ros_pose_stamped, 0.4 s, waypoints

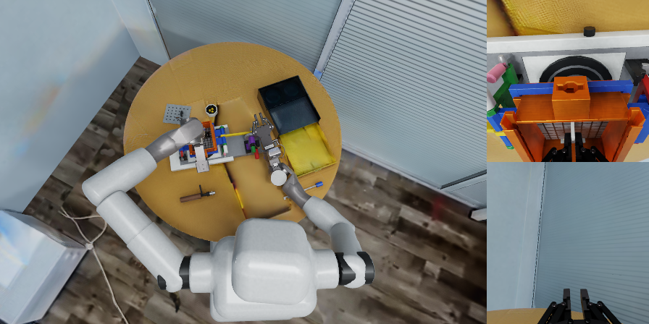R 565 -20 202, 84 31 46, 31 -95 7, 13. L 519 218 112, 32 5 -95, -15 99 0, 4. Camera 38 52 1227, 31 -1 -95, -2 -100 0
right_pose: {position: {x: 0.5655, y: -0.0202, z: 0.2020}, orientation: {x: -0.509, y: -0.110, z: -0.845, w: 0.117}}
right_gripper: {position: 0.0130}
left_pose: {position: {x: 0.5186, y: 0.2181, z: 0.1119}, orientation: {x: -0.076, y: 0.984, z: 0.011, w: 0.162}}
left_gripper: {position: 0.0038}

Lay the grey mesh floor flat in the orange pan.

right_pose: {position: {x: 0.5656, y: -0.0203, z: 0.2017}, orientation: {x: -0.509, y: -0.110, z: -0.845, w: 0.116}}
right_gripper: {position: 0.0129}
left_pose: {position: {x: 0.5128, y: 0.2187, z: 0.0991}, orientation: {x: -0.076, y: 0.984, z: 0.011, w: 0.158}}
left_gripper: {position: 0.0000}
